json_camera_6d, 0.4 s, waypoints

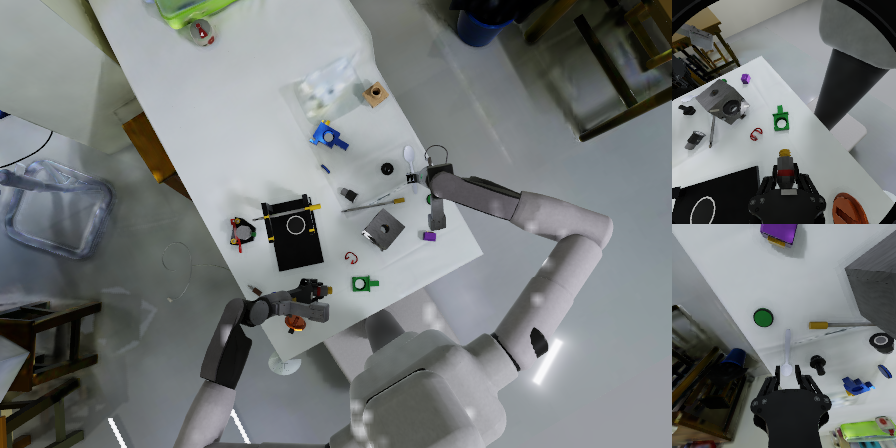R 239 -146 1260, -4 -20 98, -98 18 0, 27. L -50 193 1241, 60 -7 80, -2 99 10, 30. Camera 1318, -1 -5 -100
{"right": {"position": [0.239, -0.146, 1.260], "rotation": [0.173, 0.963, 0.207, -0.984, 0.178, -0.003], "gripper": 0.027}, "left": {"position": [-0.050, 0.193, 1.241], "rotation": [0.800, 0.078, -0.595, -0.021, 0.995, 0.102], "gripper": 0.030}}

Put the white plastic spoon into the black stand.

{"right": {"position": [0.239, -0.147, 1.260], "rotation": [0.172, 0.963, 0.205, -0.984, 0.176, -0.003], "gripper": 0.027}, "left": {"position": [-0.019, 0.156, 1.211], "rotation": [0.817, 0.467, -0.338, -0.379, 0.877, 0.296], "gripper": 0.000}}
